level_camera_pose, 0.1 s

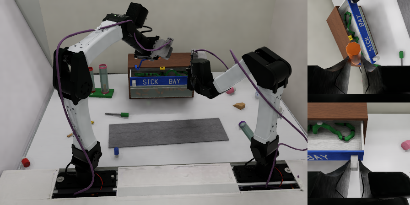R 171 676 1198, -5 21 98, 100 0 5, 14. L 0 514 1095, 62 68 41, -33 69 -64, 18. Camera 822, 0 55 84, 100 0 0
R543669549495521598600500505014 L500629524562568541467569436018

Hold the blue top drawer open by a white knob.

R544669539495523597600499505000 L500629524562567541467569436000
